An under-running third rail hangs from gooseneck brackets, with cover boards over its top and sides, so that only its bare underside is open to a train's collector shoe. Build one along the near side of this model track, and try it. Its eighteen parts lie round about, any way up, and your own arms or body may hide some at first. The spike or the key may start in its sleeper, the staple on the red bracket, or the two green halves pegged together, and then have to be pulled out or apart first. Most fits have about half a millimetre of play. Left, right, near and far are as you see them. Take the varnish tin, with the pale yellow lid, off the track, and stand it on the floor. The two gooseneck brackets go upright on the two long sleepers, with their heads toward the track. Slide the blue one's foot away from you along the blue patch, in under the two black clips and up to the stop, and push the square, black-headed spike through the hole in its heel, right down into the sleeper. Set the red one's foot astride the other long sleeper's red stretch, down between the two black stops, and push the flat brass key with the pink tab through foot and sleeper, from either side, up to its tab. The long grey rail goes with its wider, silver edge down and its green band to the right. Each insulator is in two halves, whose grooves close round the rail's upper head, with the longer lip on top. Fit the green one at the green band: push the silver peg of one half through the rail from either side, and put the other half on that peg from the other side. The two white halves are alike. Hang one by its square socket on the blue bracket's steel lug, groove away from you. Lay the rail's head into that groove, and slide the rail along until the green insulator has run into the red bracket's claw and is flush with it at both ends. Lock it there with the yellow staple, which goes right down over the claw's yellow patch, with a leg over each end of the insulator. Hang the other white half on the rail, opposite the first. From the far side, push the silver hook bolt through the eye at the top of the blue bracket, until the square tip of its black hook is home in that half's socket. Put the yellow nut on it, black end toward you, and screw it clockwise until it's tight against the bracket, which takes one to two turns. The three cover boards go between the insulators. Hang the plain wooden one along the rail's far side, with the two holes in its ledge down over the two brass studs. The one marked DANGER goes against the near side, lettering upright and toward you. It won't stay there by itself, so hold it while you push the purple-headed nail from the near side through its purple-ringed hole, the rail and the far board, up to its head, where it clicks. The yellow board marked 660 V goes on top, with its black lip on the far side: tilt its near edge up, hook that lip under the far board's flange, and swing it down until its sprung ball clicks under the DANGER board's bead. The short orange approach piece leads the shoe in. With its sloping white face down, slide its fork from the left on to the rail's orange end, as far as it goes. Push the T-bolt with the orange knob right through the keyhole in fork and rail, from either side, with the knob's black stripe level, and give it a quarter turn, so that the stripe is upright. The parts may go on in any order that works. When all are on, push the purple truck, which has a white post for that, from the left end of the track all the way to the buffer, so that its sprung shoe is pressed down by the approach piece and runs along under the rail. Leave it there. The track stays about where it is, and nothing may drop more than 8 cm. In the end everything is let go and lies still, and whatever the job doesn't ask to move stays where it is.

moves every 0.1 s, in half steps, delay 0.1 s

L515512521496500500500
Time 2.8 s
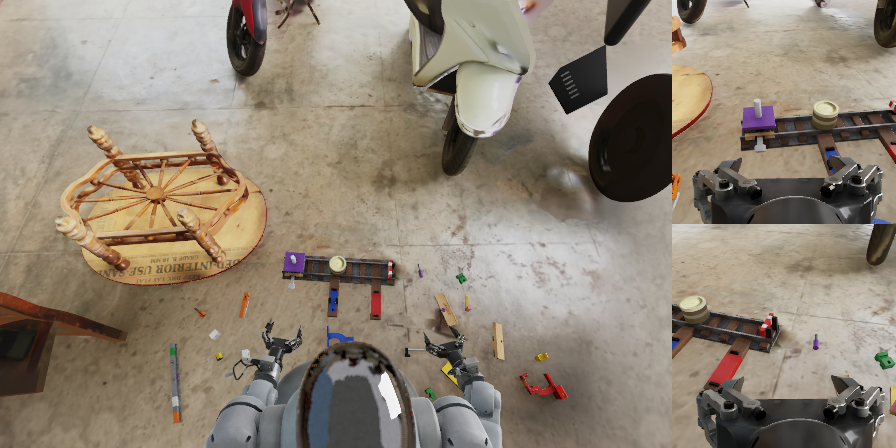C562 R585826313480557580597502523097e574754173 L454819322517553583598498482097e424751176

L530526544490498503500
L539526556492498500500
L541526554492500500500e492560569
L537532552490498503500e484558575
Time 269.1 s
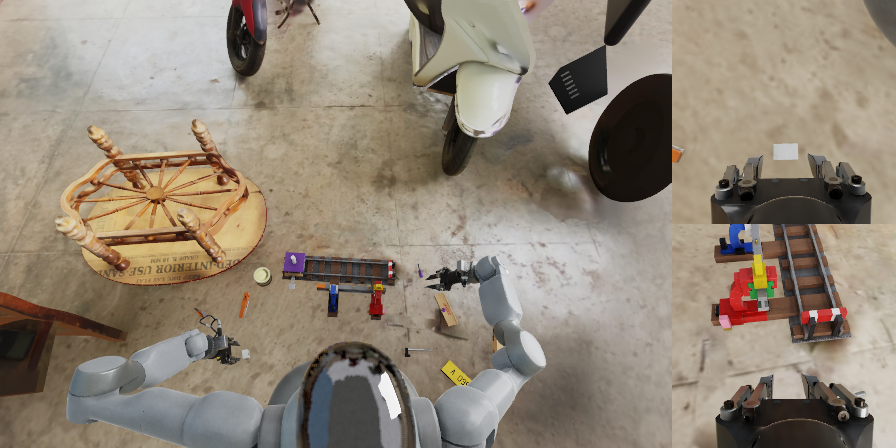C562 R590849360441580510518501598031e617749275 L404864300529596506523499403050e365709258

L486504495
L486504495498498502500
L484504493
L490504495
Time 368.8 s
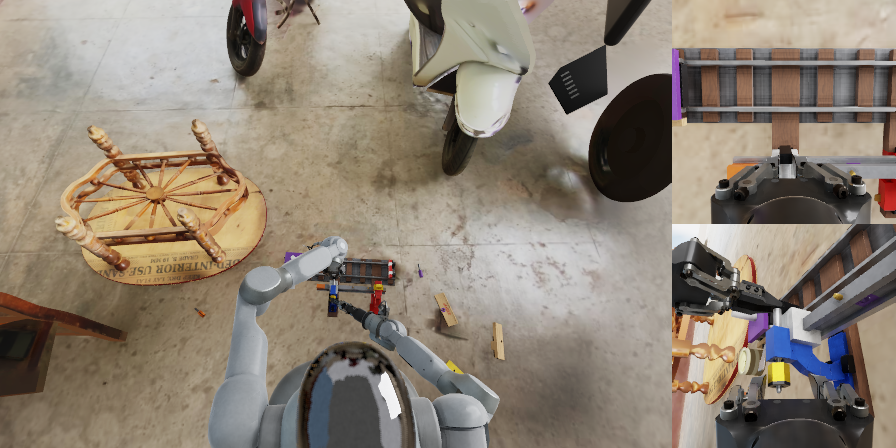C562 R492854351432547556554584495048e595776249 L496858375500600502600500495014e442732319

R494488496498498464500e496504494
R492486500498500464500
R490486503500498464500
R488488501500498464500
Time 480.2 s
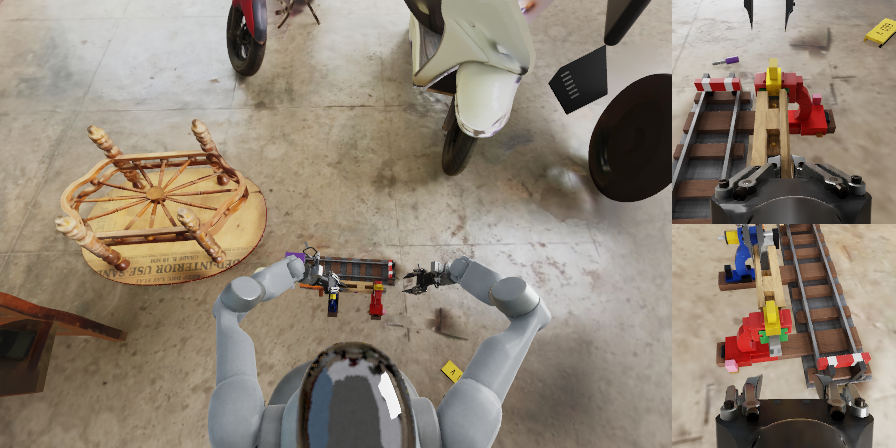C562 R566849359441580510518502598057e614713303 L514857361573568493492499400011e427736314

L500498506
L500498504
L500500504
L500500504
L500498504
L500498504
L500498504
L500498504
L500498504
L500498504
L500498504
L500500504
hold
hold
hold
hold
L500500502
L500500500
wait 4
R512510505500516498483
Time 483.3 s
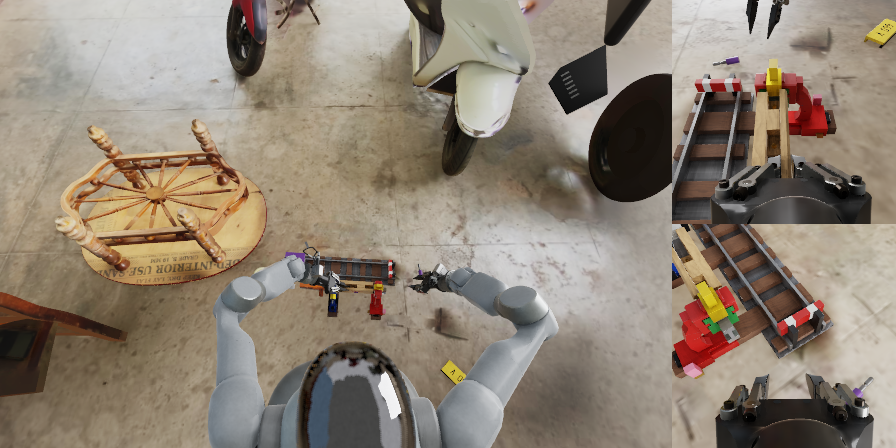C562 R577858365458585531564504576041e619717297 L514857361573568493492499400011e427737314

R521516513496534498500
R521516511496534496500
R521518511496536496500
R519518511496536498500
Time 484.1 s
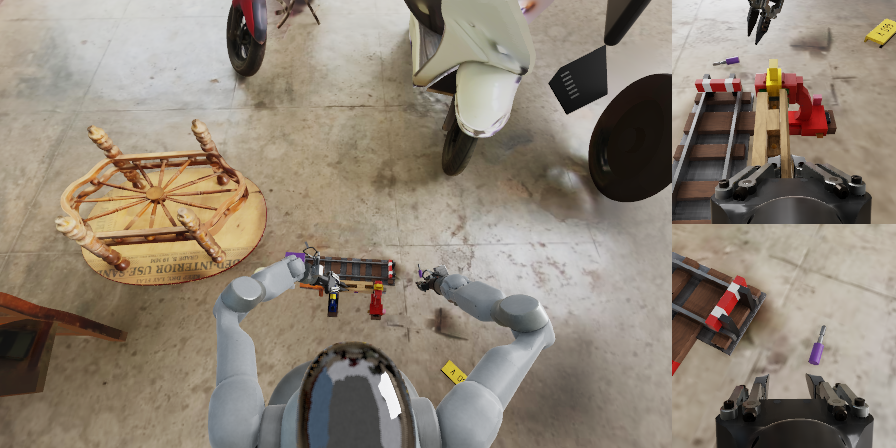C562 R587866371482589541594503534041e619724294 L514857361573568493492499400011e427737314

R517514515498528498500
R511510513498520498500
R504506506498510500500
R504504508500510500500
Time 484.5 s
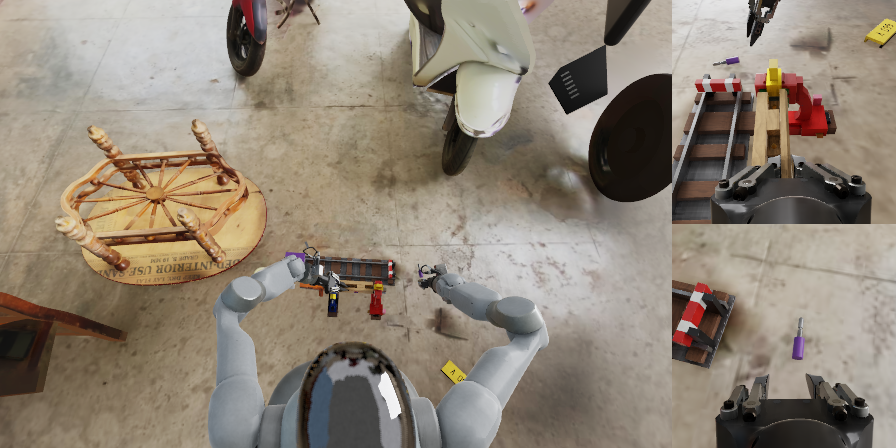C562 R590868374490590542598502519041e618727293 L514857361573568493492499400011e427737314

R508508506500512498500
R506508506498512498500
R504508506498514500500
R506508508500514500500
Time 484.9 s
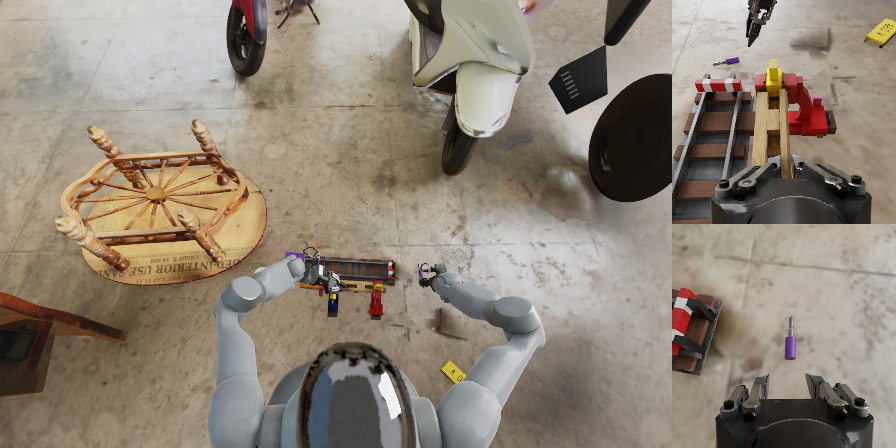C562 R592869375495591542600501510041e617728294 L514857361573568493492499400011e427737314

R504506506500510498500
R500502504
R496500502
R498500500
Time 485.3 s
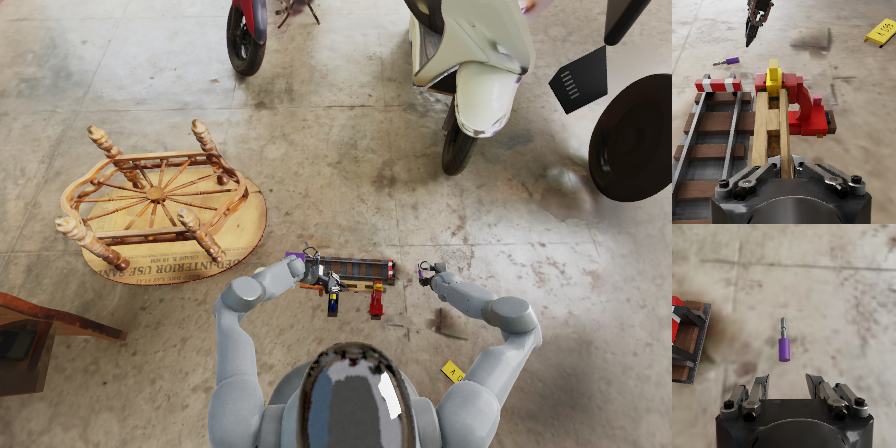C562 R593870376497591542600500506041e615730294 L514857361573568493492499400011e427737314

hold
R495518520500500502491
R494532534500500502491
R494534538500500500494
R496526532
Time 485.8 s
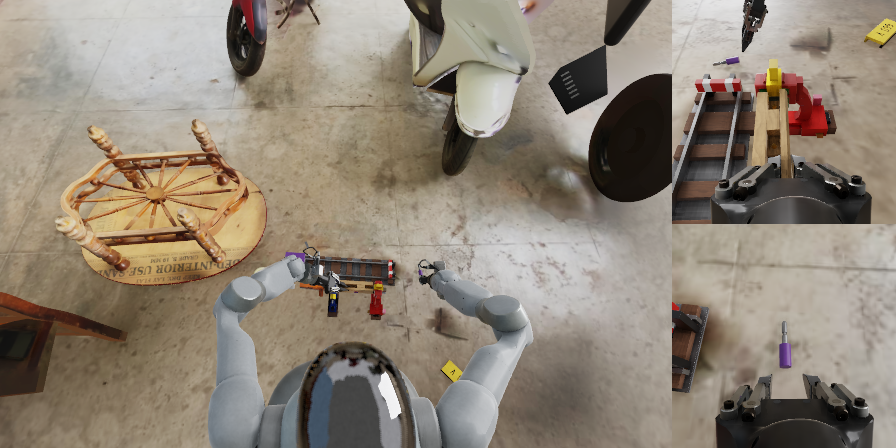C562 R592875380496591541600501506033e611734297 L514857361573568493492499400011e427737314

R499524524
R499522516
R499518510
R497514510
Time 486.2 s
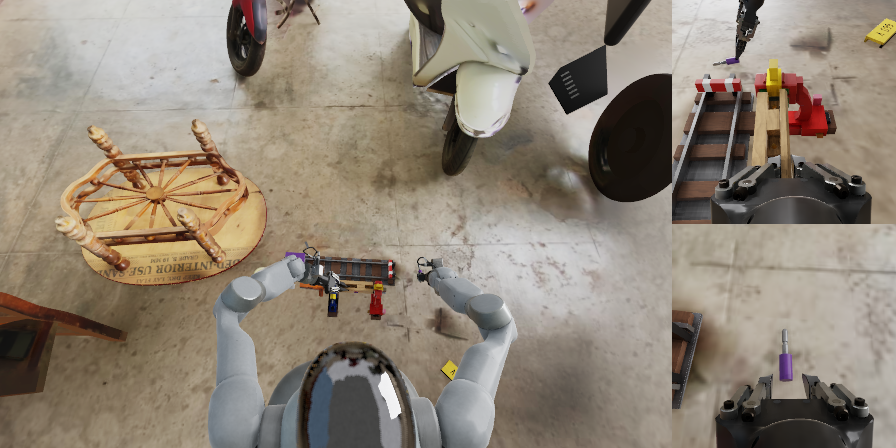C562 R592879384497591541600501505033e604739299 L514857361573568493492499400011e427737314

R498514508
R496514508
R498512506
R496508506
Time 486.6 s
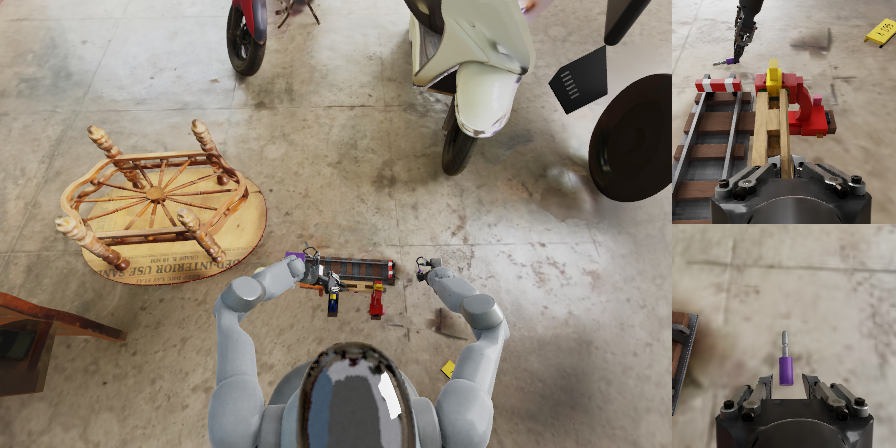C562 R592882385497591541600501505033e601742299 L514857361573568493492499400011e427737314

R498508504
R498504502500500500467
R498502500500500500467
R498500500500500500479
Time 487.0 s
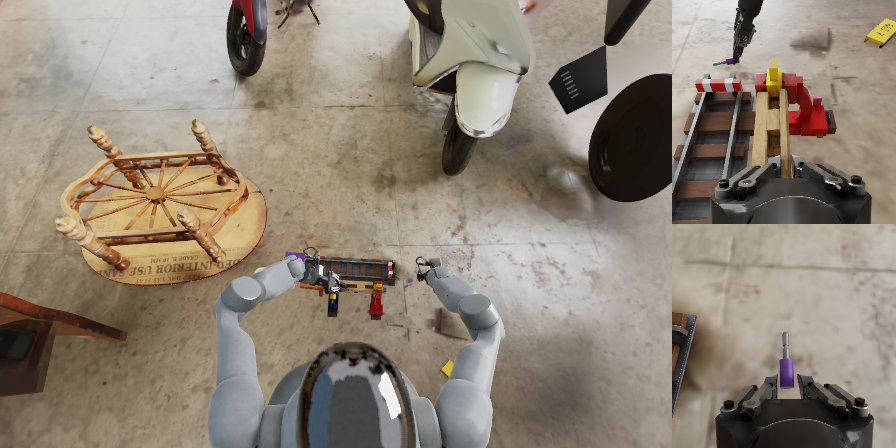C562 R592883385497591542600501505015e600743300 L514857361573568493492499400011e427737314

R498500500500500500485
R498500500500500500485
R498500500500500500485
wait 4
R492454496
R483406491500500502490
R458398472502502508490
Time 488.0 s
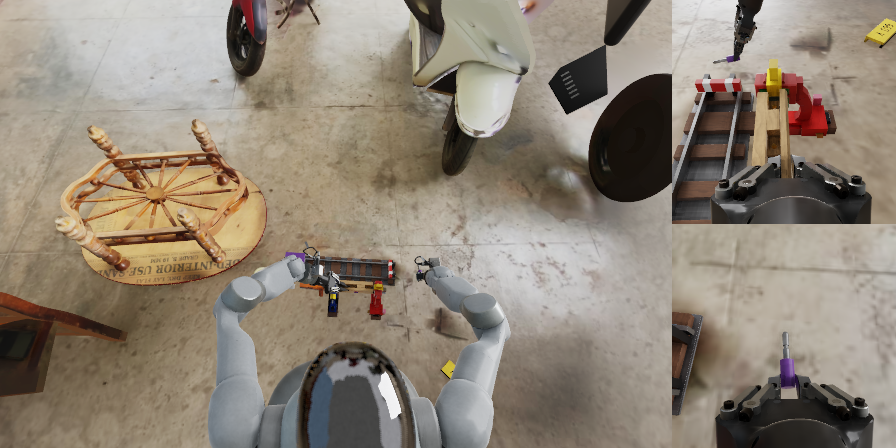C562 R590874386497591542600501505015e606737298 L514857361573568493492499400011e427737314

R437422447503504512490
R412438431501504514490e567470448
R413434439503504514490e557480447
R425442452505504514490
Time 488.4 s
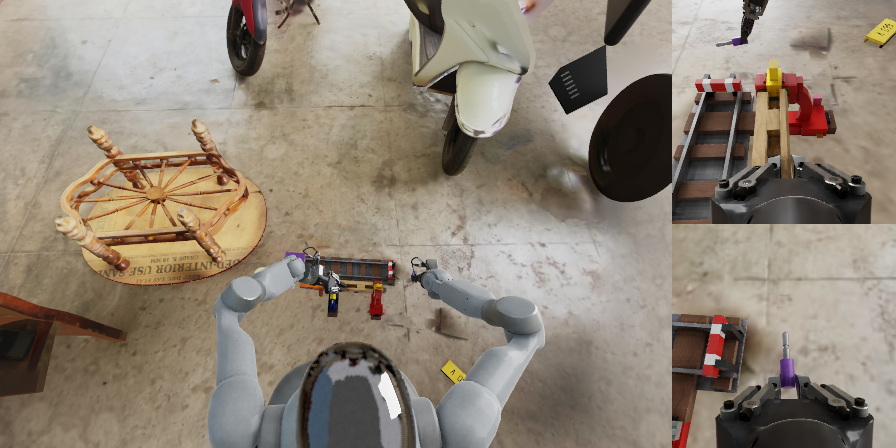C562 R576859375492590544600508502015e619727292 L514857361573568493492499400011e427737314

R440456459503502510490
R448462461502502508490
R463472476502502506490
R461476474502502506490
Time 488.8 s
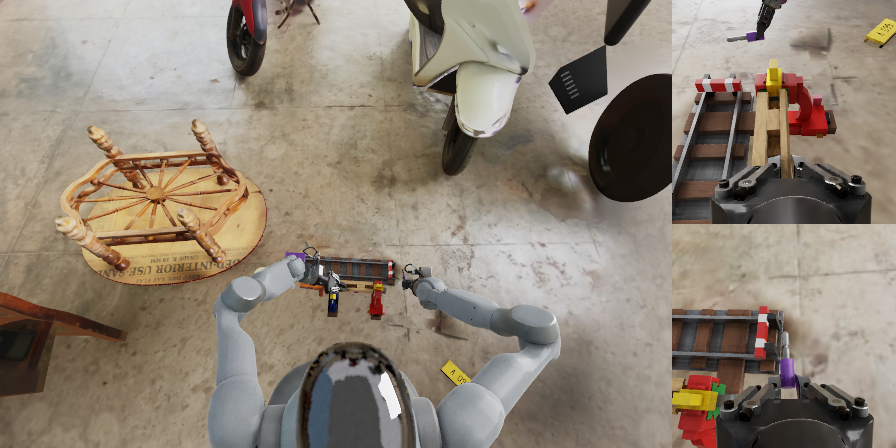C562 R565852367487588545599514501015e624725287 L514857361573568493492499400011e427737314

R454472470502504506490
R442470461502502508490
R460480472500500506490e511508479
R460486470500502506490e509514478
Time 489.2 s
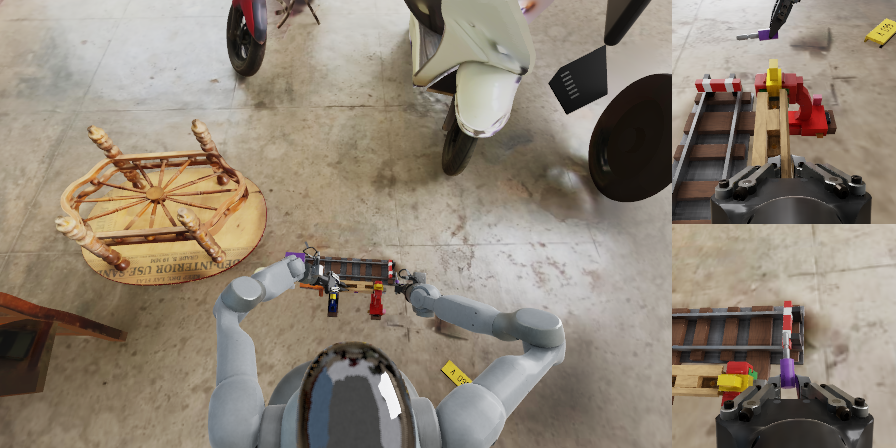C562 R555847360484587546598518500015e626725284 L514857361573568493492499400011e427737314

R454482468504504508490
R438478459503502510490
R460486470500502506490
R458490472502502506490
